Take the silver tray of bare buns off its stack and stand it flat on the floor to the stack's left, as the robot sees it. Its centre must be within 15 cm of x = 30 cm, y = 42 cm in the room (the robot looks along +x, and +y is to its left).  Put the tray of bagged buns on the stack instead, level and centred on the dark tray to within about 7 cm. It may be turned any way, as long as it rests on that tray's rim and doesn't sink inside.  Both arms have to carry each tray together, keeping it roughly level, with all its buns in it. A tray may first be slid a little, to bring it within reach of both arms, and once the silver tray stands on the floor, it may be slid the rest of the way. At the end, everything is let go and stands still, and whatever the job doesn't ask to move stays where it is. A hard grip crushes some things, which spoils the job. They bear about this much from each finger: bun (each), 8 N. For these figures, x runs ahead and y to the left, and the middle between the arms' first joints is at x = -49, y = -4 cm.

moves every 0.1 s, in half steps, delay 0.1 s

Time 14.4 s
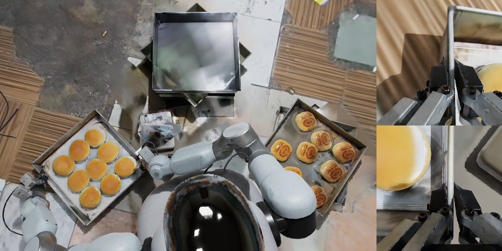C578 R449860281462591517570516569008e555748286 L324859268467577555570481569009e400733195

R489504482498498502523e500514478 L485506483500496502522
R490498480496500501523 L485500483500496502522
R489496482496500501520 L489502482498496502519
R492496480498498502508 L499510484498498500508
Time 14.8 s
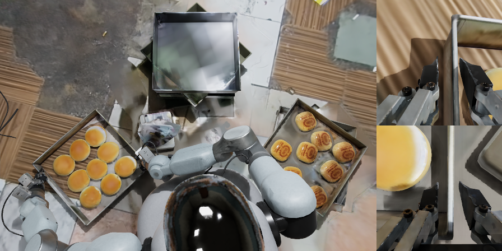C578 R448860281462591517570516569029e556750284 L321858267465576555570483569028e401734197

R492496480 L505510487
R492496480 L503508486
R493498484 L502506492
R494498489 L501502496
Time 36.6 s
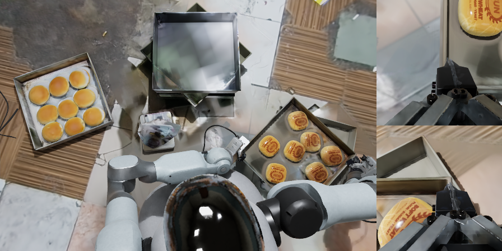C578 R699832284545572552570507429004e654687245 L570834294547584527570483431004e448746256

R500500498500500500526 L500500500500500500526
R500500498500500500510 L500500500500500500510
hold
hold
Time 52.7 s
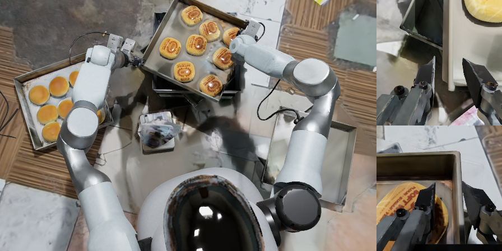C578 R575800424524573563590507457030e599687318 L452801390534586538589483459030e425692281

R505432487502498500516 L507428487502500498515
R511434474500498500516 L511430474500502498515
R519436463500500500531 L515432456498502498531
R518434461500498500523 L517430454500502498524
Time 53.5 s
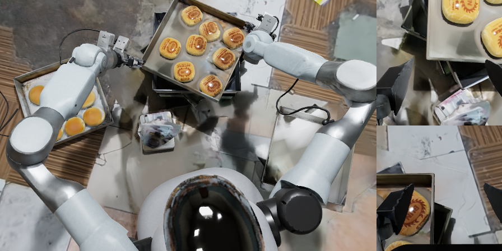C578 R582774412524573564590507458084e617672309 L453775377535585539590482459083e408670270

R501482486500500500508 L505482483500502502509
R499494494 L501494494
hold
L502496500
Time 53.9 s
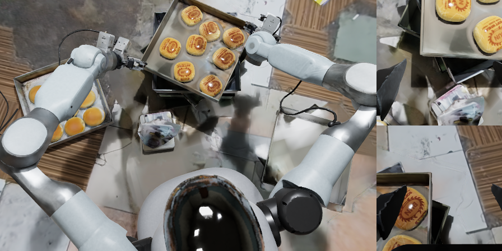C578 R582772410524573564590507458091e620671307 L453773375534586539589483459092e408665268

L502496500
L502496500
hold
hold
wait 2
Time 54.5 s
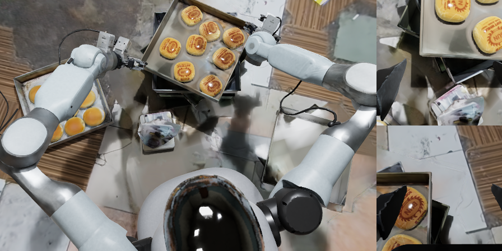C578 R582772410524573564590507458091e620671307 L454773375534586539589483459092e408665268

hold
hold
hold
hold
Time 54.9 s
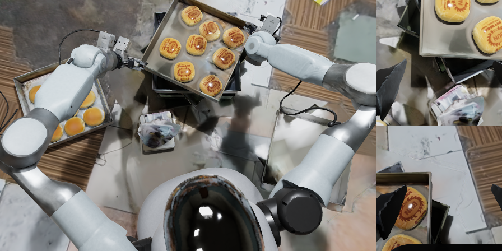C578 R582772410524573564590507458091e620671307 L454773375534586539589483459092e408664268

hold
hold
hold
hold
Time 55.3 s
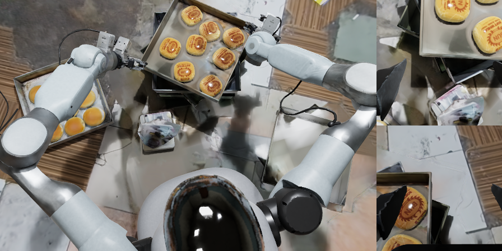C578 R582772410524573564590507458091e620671307 L454773375534586539589483459092e408664268

done
